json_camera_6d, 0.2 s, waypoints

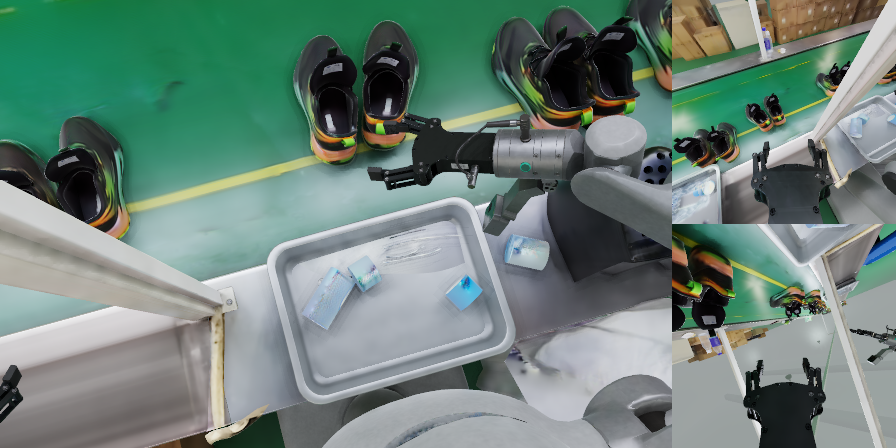R 66 -94 708, -91 -8 40, -29 82 -49, 70. L -380 160 581, 6 -67 74, 99 10 0, 70. Camera 942, 0 -22 -98
{"right": {"position": [0.066, -0.094, 0.708], "rotation": [0.292, 0.559, 0.776, -0.291, 0.825, -0.485], "gripper": 0.070}, "left": {"position": [-0.380, 0.160, 0.581], "rotation": [0.077, -0.739, -0.669, 0.995, 0.100, 0.003], "gripper": 0.070}}

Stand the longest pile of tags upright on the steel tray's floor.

{"right": {"position": [0.073, -0.085, 0.718], "rotation": [0.344, 0.542, 0.766, -0.271, 0.839, -0.472], "gripper": 0.070}, "left": {"position": [-0.380, 0.160, 0.581], "rotation": [0.077, -0.739, -0.669, 0.995, 0.100, 0.003], "gripper": 0.070}}
